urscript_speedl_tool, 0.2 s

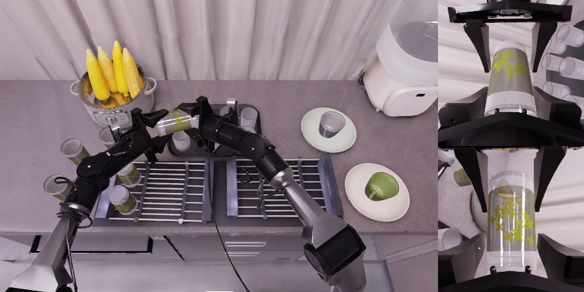R -95 590 440, -78 27 56, -9 -94 33, 69. L -149 590 424, 61 20 76, 8 94 -32, 60. Camera 859, -1 86 51, 100 1 0

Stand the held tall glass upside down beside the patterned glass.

speedl(in_tool([0.000, 0.000, 0.000, 0.00, 0.00, 0.00]), a=5) # right
rq_move(61) # right
speedl(in_tool([0.000, 0.000, 0.000, 0.00, 0.00, 0.00]), a=5) # left
rq_move(115) # left
